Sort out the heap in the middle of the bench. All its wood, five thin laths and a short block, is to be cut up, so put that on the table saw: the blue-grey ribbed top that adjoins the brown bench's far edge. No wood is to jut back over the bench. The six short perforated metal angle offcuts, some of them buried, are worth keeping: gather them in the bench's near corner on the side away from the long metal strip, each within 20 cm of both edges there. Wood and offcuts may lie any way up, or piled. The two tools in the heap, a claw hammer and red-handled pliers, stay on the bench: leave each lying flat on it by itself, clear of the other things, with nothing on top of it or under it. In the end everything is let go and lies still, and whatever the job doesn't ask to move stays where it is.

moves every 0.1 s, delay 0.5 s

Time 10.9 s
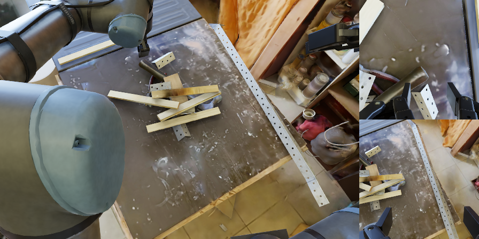C564 R572586332494587548599501511088 L481665391491598518472481594049

L536500466503503501500
L524500477
L509501491
L504501496
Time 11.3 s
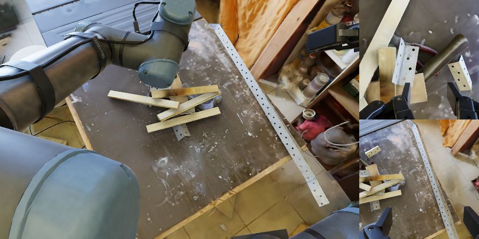C564 R572586332494587548599501511088 L501665372491596526480473594049

hold
hold
L498506502496500500494
L496511503492500499494
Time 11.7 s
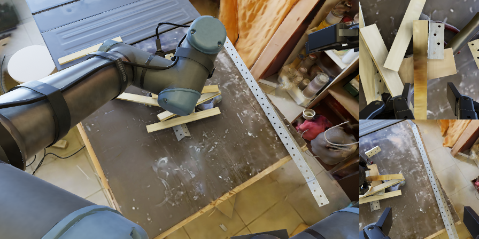C564 R572586332494587548599501511088 L512665362491595528483470594049

L494525506487500498494
L492535507486500497500
L494536507490500498500
L496531505496500499500
L499521503
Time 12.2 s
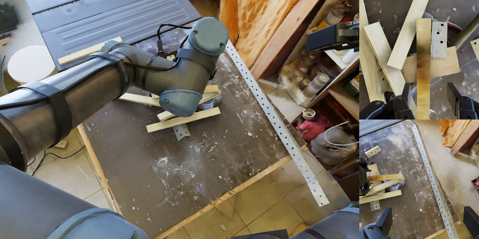C564 R572586332494587548599501511088 L512666362491596526483473595046

L498517502
L499509501
L499506500
L500503500499500500460
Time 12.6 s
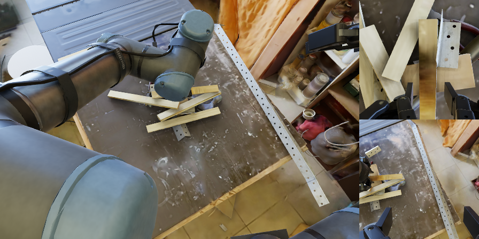C564 R572586332494587548599501511088 L509677364493599513482486598042

L500503500499500500460
L500502500499500500460
L499501500500500500475
L499501500500500500475
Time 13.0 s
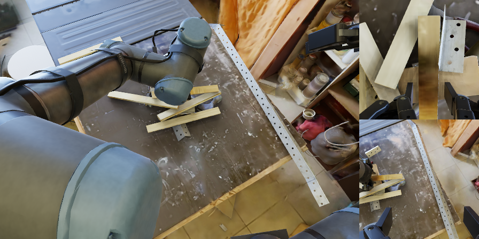C564 R572586332494587548599501511088 L509681365493599513482486597042

L499501500500500500475
L500499497
L501496495
L501488495
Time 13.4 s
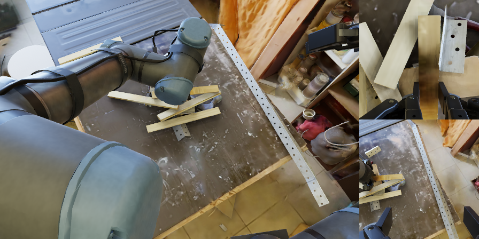C564 R572586332494587548599501511088 L509681365493599512482487598026

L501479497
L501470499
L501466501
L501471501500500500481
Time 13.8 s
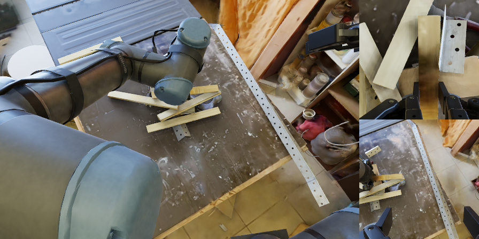C564 R572586332494587548599501511088 L509682364493599512482487598026

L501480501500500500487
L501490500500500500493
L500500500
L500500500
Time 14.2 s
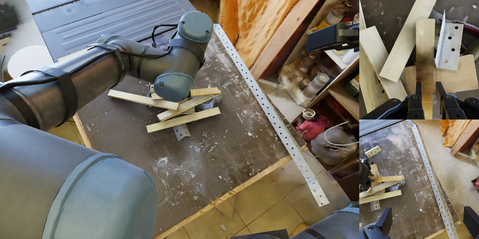C564 R572586332494587548599501511088 L509673363493599512482487598014

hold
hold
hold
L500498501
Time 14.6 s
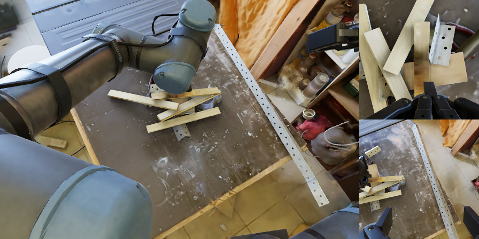C564 R572586332494587548599501511088 L509669364493599511482487598001

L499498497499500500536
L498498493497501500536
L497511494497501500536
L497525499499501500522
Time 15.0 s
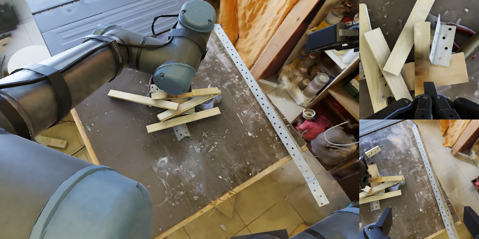C564 R572586332494587548599501511088 L509669363493599512482487598001

L497533502500500500509
L498532502
L498523501
L499518500
